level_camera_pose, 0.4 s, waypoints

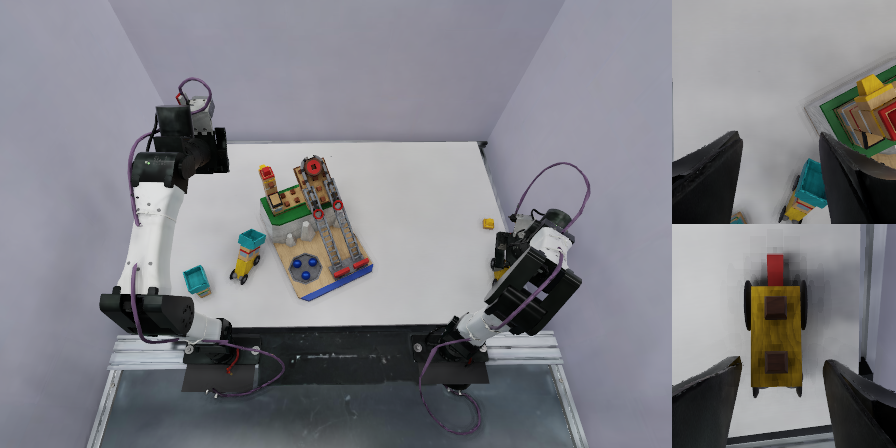R 508 894 389, 8 95 29, 99 -3 -17, 56. L -289 621 552, 1 60 80, 100 0 -1, 56. Camera 950, 1 86 51, 100 -1 0
R627723347508595529599497483056 L428655388501560580600500499056

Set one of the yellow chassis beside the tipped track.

R626727346505597524599499484056
